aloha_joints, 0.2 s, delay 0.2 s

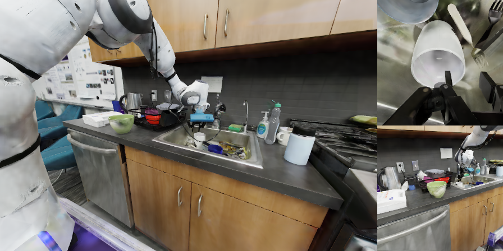R joints -4 39 -11 -97 38 147 -67, 720 -150 152, 31 15 -94, -43 90 0, 40. Camera -47 -371 422, 90 32 -28, 35 -94 3
[-0.068, 0.678, -0.193, -1.693, 0.664, 2.559, -1.174, 0.46]

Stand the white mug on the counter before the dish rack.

[-0.069, 0.775, -0.162, -1.651, 0.698, 2.619, -1.193, 0.45]
